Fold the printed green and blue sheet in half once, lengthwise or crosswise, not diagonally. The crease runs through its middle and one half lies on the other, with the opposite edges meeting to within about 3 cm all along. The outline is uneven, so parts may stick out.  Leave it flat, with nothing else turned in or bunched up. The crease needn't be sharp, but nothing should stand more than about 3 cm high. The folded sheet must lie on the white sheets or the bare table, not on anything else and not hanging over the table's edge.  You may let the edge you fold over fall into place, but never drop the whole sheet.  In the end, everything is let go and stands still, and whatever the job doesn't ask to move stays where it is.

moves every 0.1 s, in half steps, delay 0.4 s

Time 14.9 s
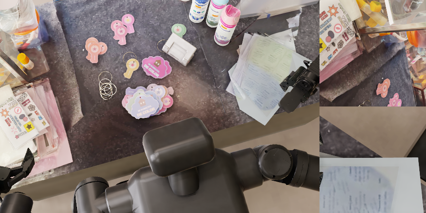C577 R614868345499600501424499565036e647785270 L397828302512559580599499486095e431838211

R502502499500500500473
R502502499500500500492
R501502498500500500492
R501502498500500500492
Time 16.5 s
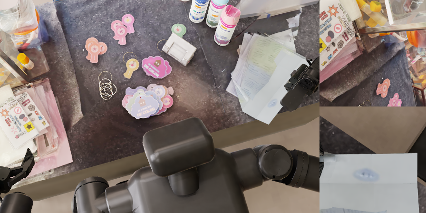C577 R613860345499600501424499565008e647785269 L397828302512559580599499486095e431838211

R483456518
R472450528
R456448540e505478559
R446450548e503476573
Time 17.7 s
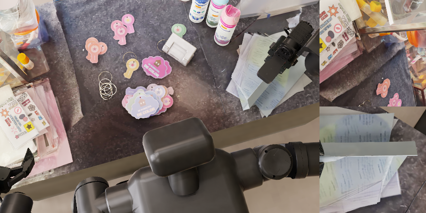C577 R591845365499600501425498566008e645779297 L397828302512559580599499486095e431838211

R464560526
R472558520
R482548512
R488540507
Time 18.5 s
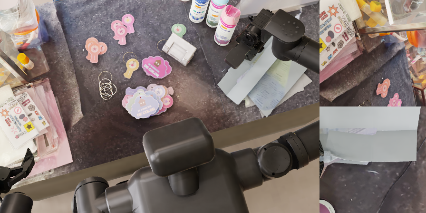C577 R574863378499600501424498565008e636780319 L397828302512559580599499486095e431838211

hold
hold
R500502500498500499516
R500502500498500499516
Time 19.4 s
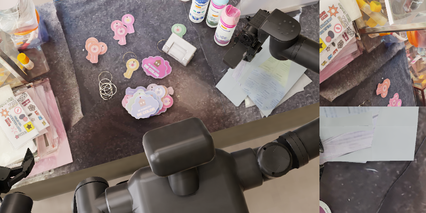C577 R574865379499600500424499565021e635780321 L397828302512559580599499486095e431838211

hold
R501486498498500499513
R500472500498500499513
R504444499501500502510
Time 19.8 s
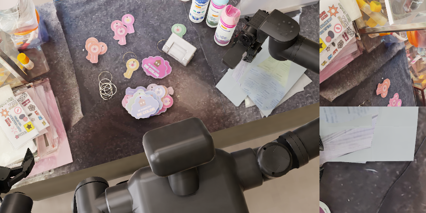C577 R574865379500600500424499565023e635780321 L397828302512559580599499486095e431838211

R512424493
R522414487
R527414484
R527434484
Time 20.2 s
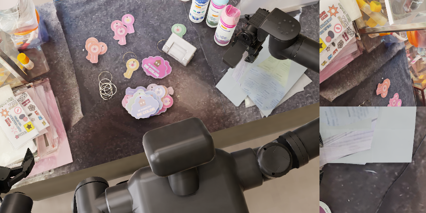C577 R574860378500600499424501565034e636779320 L397828302512559580599499486095e431838211

R522452487
R512476493
R504488499
hold
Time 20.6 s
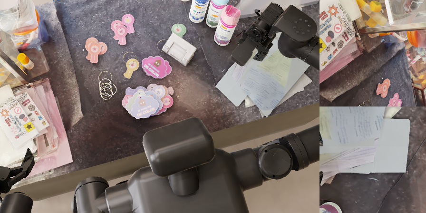C577 R579845374499600500424500565035e639778314 L397828302512559580599499486095e431838211

hold
hold
hold
hold
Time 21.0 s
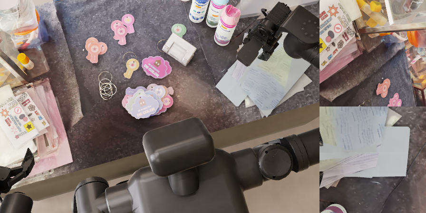C577 R580842373499600500424499565035e640777312 L397828302512559580599499486095e431838211

hold
hold
hold
hold
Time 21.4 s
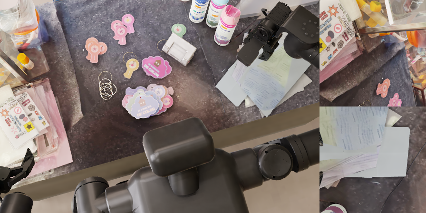C577 R580842373499600500424499565035e640777311 L397828302512559580599499486095e431838211

hold
hold
hold
hold
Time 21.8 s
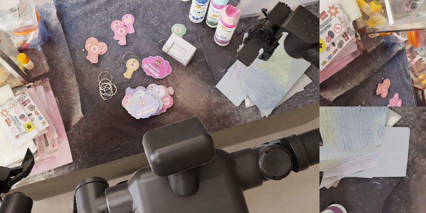C577 R580842373499600500424499565035e641777311 L397828302512559580599499486095e431838211

done
